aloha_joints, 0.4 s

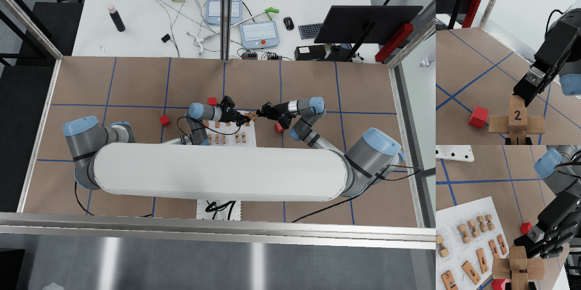R joints 51 -79 109 -17 133 -65, 417 -204 339, 11 81 -57, 26 53 81, 22. L joints -29 -136 -90 -153 -111 -43, 392 -138 316, 7 -87 -48, -82 -33 47, 18. Camera -181 -4 1635, 30 1 -95, 3 -100 -1
[-0.506, -2.372, -1.563, -2.679, -1.946, -0.759, 0.21, 0.883, -1.373, 1.902, -0.298, 2.319, -1.139, 0.25]

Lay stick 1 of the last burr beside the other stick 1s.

[-0.506, -2.372, -1.563, -2.680, -1.947, -0.758, 0.00, 0.910, -1.395, 1.928, -0.311, 2.339, -1.136, 0.34]
